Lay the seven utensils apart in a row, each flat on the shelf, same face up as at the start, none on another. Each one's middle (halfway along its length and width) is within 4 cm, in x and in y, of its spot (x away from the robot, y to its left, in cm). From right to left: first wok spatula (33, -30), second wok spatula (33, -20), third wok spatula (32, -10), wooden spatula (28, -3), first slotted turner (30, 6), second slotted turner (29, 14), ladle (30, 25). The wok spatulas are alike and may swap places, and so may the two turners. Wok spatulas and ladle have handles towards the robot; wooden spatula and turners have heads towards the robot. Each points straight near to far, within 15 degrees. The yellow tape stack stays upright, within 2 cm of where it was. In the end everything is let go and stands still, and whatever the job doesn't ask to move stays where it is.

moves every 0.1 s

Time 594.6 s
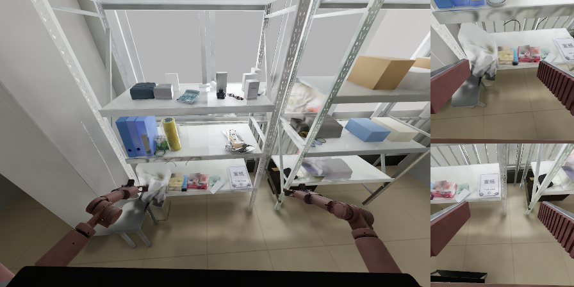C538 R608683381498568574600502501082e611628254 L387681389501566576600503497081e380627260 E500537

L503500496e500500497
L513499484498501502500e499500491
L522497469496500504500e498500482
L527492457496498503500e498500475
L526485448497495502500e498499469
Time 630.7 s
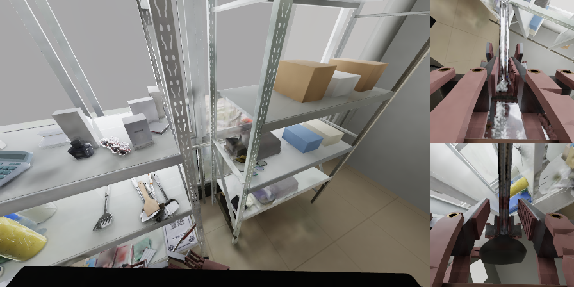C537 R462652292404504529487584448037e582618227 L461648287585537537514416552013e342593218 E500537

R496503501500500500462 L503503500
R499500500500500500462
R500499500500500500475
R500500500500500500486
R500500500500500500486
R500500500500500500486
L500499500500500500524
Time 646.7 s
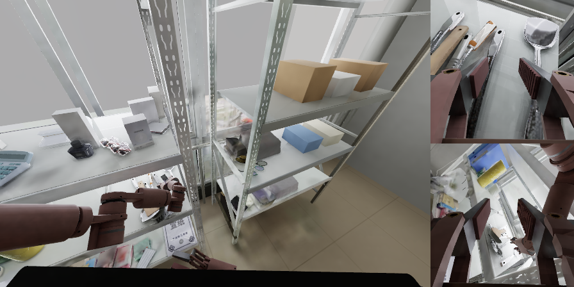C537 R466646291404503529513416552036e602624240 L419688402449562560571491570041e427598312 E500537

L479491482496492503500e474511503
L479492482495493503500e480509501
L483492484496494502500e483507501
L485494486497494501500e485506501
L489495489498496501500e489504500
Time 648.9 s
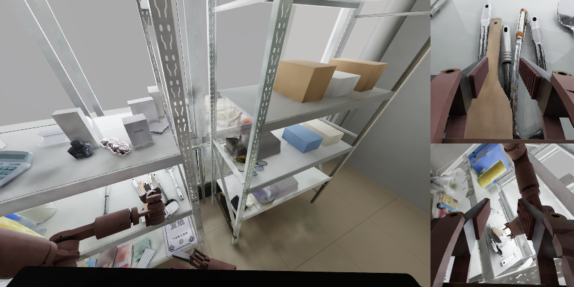C537 R466646291404503529513416552036e602624240 L402687381456570556578500562041e391621293 E500537

L482490493e483507481
L488494495501501501500e491503489
L495498498e496501496
L498499499
hold
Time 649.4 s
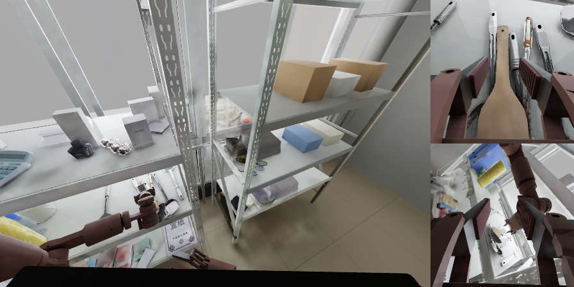C537 R466646291404503529513416552036e602624240 L398685380456569557579500561041e387622289 E500537

hold
hold
L500506500
L500512500
L500514499
L500513499499499500500
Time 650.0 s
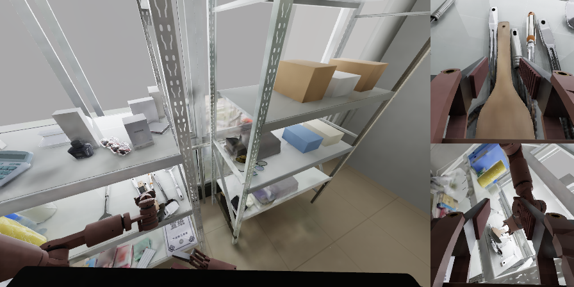C537 R466646291404503529513416552036e602624240 L397690380455569557579501561041e387622289 E500537

L499513499
L500513500
L500510500
L500507500
L500506500
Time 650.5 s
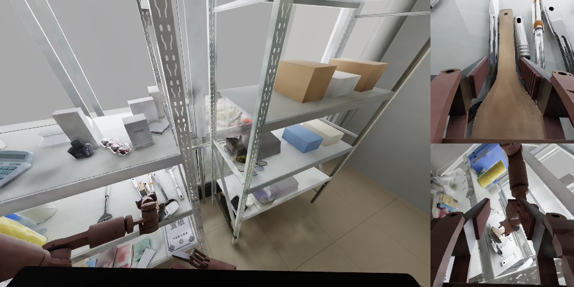C537 R466646291404503529513416552036e602624240 L397696379455570556579501562041e389622289 E500537

L500506500
L500503500500500500460
L500500500500500500460
L501500501501500500470
L500500500501499500473
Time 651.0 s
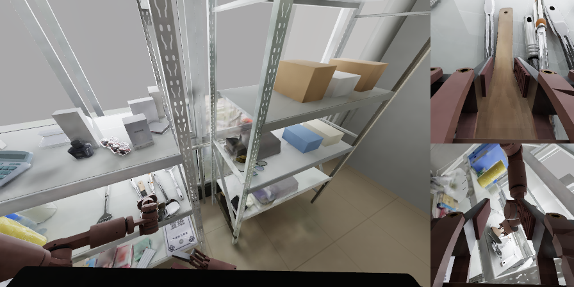C537 R466646291404503529513416552036e602624240 L397697380455569557579501561028e389622289 E500537

L500499500500499500473
L500500500500500499473
L500494500
L500487501
L500486500
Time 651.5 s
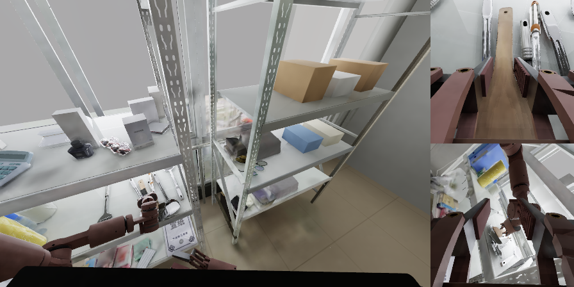C537 R466646291404503529513416552036e602624240 L398693380456569557579500561028e389622289 E500537

L500486500
L500486500
L500486500
L499486500
L499485500
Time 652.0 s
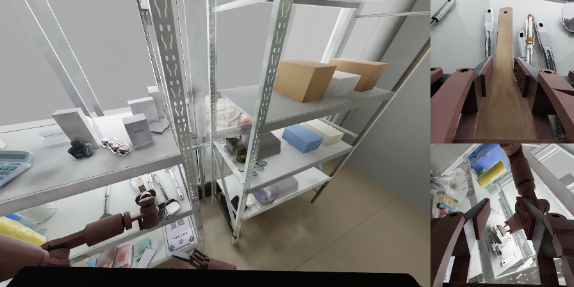C537 R466646291404503529513416552036e602624240 L398687380456569557579500561028e388622289 E500537

L500490500
L500497500
hold
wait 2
L491503499500501501490e492500495
L469510496502504501490e471502482
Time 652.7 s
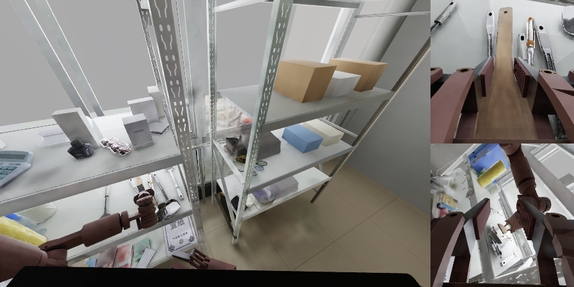C537 R466646291404503529513416552036e602624240 L397685380456569557579500561028e386622288 E500537

L446515490504507502490e447500466
L434513483504511504490e433492457
L442506481503514504490e433483456
L458501481502514503490e445479463
L476499485501510502490e465483477
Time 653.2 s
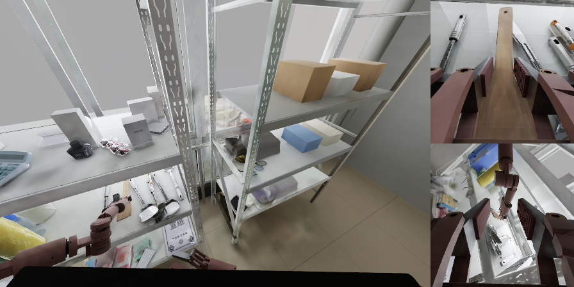C537 R464643284405503530514416552036e599622231 L369687368469563571592500540028e353615264 E500537

L490499492500504502490e486492491
L498500498
hold
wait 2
L500505499500499500490
L500511498500498500490
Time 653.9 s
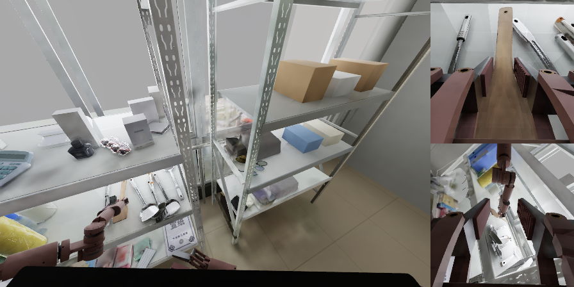C537 R466646291404503529513416552036e602624240 L367691372468563571591501540028e353616267 E500537

L501513497500497499490
L501513497
L500513497500498500490
L500510497
L501506499
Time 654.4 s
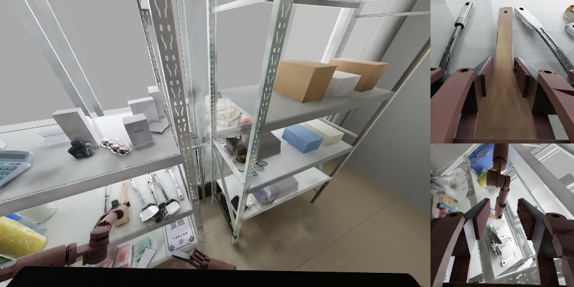C537 R466646291404503529513416552036e602624240 L367697370466563570590500544028e356618267 E500537

L500504500
L500504500
L500504500
L500502500500499500515
L500500500500499500515
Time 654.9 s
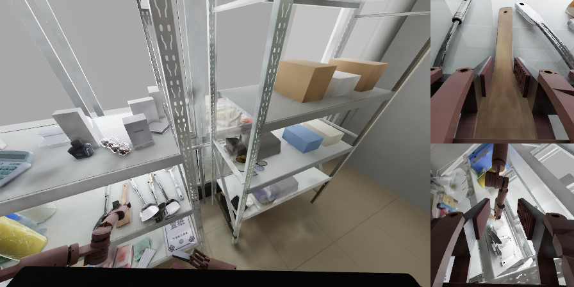C537 R466646291404503529513416552036e602624240 L368699370466563570590500544033e357619267 E500537

L501500500500500500513
hold
hold
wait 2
L500493500
L500488499
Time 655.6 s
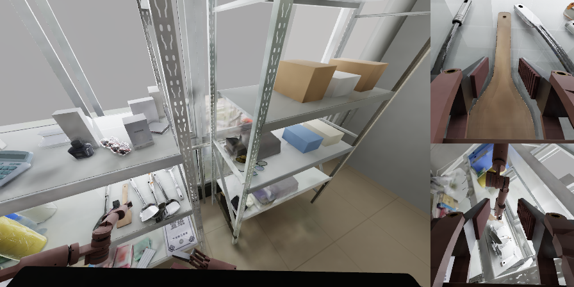C537 R466646291404503529513416552036e602624240 L368698370466563570590500544040e358619267 E500537

L501491499
L500491498500500500492
L501487498500500500492
L501486498500500500494
L501486498
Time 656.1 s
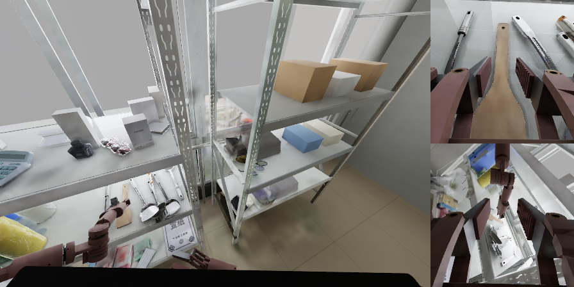C537 R466646291404503529513416552036e602624240 L369690370466562570590500544033e355618266 E500537

L500486498
L501487498
L501493499
hold
hold
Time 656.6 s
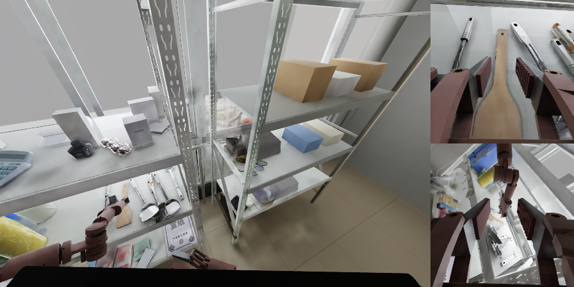C537 R466646291404503529513416552036e602624240 L370686370466562571590499544033e355618266 E500537

hold
L500498503500499500500e504502501
L500494512502497501500e515508502
L501490520504493501500e529514504
L503487525505490500500e543518506
L508488524504489499500e555518508
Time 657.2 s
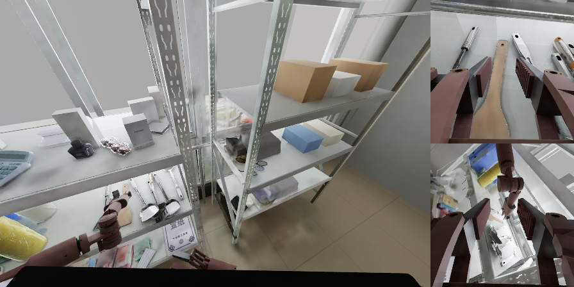C537 R466646291404503529513416552036e602624240 L370683377457559569585499553033e369623267 E500537

L513494518502488498500e563515509
L521501512499489497500e568510511
L530507504495491496500e569503512
L538510498493493495500e565497511
L541510495493495495500e556493509
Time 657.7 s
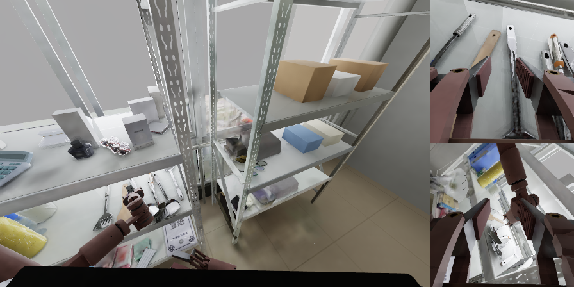C537 R466646291404503529513416552036e602624240 L383686380450565557575500566033e401626271 E500537

L536508494494497496500e543491506
L524505496496499497500e525494503
L510502499e509497501
hold
hold
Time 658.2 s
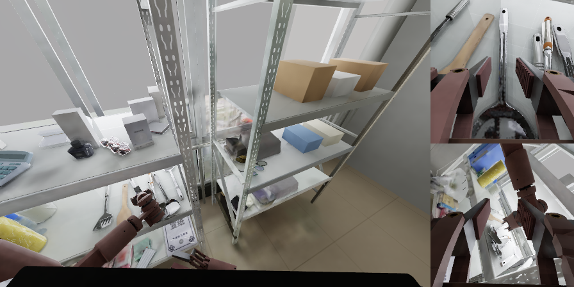C537 R466646291404503529513416552036e602624240 L391688378451570553574500568033e412624273 E500537

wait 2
L499505501
L498511502
L498513502
L497513502
L498513502e488501506
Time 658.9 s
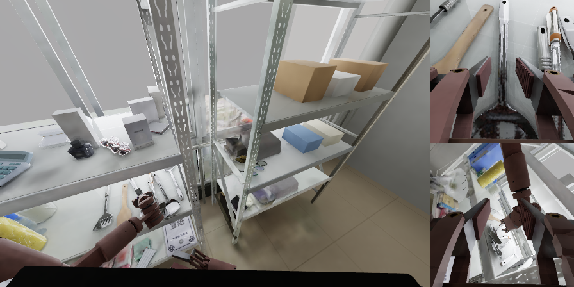C537 R466646291404503529513416552036e602624240 L391694379451570552573500568033e410624274 E500537

L498513502e488501506
L498506502
L499504501
L500505500
L500506500
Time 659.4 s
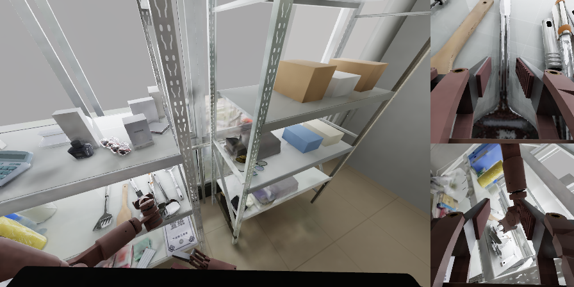C537 R466646291404503529513416552036e602624240 L390698379451570552573501568033e407624277 E500537

L500506500
L500503500500500500467
L500501500500500500467
L500500500500500500479
L500499500500500500487
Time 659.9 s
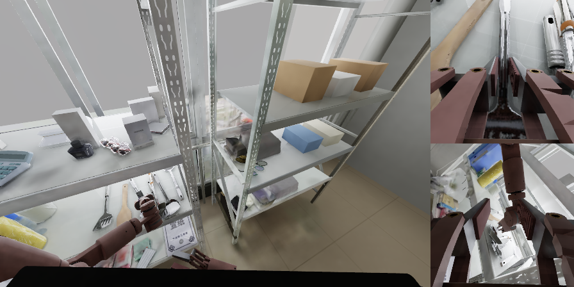C537 R466646291404503529513416552036e602624240 L390700379451570552573501568014e407624277 E500537

L500499500500500500487
L500500500500500500487
L500494500
L500487500
L500485500
L500486500
L501486500e496501498
